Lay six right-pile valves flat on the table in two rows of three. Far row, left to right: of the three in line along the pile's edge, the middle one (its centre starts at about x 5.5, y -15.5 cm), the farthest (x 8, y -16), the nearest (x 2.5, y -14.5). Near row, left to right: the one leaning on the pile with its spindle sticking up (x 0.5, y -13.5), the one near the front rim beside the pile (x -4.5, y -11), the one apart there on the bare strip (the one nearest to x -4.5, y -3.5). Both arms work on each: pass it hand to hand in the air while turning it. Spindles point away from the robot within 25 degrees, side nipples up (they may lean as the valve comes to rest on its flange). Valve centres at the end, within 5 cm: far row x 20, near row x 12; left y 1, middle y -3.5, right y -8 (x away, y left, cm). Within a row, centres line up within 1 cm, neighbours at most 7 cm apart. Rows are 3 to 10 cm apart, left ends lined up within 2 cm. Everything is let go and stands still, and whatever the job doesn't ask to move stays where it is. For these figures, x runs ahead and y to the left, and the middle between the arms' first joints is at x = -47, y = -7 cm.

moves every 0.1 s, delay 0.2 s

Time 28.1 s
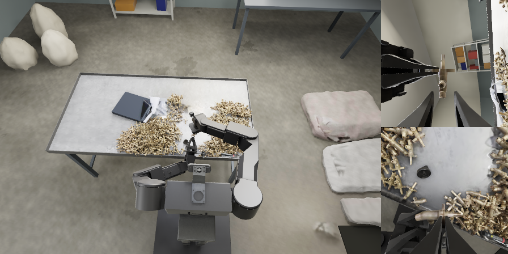C559 R509804421492600503590506543004e579742384 L504807414513467594477591535026e426799346

L501497504
L502496506
L502494508
L501493509
L500494509
L500495509
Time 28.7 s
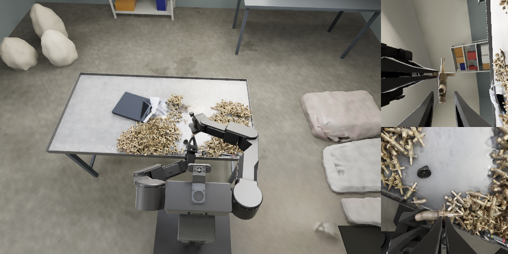C559 R509803421492600503590506543004e579742384 L505806416513468594478591534026e427798347

L501496507
L500496506
L500497504
L500497503
L500497502500500500474
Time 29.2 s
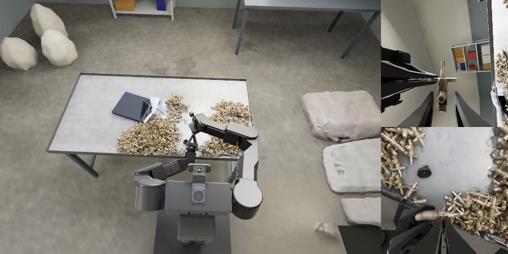C559 R509803421492600503590506543004e579742384 L505806419513468594478591534026e428798348

L500497502501500500474
L500497501501500500487
L499498501501500501490
L499498501501500501490
L499498501501500500490
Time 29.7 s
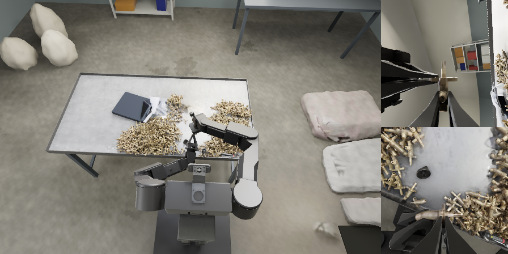C559 R510803421492600504590506543003e580742384 L505806419513468594478591535011e428798349

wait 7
R499501500500500500514
R499501500500500500510
R499501500500500500507
hold
L501501498
L501501498
L500501498
L500501499
R500494500
R501488499 L500501500
R502481499 L498502501499500499490
R503473500e506469503 L498502503498500498490
